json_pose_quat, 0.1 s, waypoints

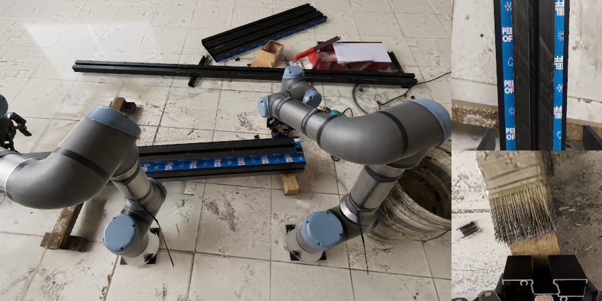R 472 -277 85, -24 4 -97, -15 -99 0, 71. L 295 702 300, 0 0 -100, 100 6 0, 88. Camera -184 -25 1021, 52 0 -85, -2 -100 -2
{"right": {"position": [0.472, -0.277, 0.085], "rotation": [0.010, -0.990, 0.073, 0.121], "gripper": 0.071}, "left": {"position": [0.295, 0.702, 0.300], "rotation": [0.001, -0.686, -0.728, 0.002], "gripper": 0.088}}

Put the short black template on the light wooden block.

{"right": {"position": [0.472, -0.276, 0.085], "rotation": [0.009, -0.990, 0.067, 0.123], "gripper": 0.036}, "left": {"rotation": [0.002, -0.684, -0.730, 0.002]}}
